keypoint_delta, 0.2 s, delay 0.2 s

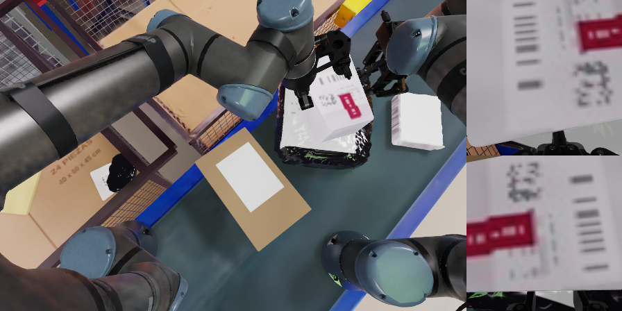R 316 558 340, -33 94 -6, -19 0 98, 39. L 163 558 313, 32 94 6, 20 0 -98, 0. Camera 1147, -2 96 28, 100 2 0

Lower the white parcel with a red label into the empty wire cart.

R496464500498500504499500495 L503463500501500506503500497
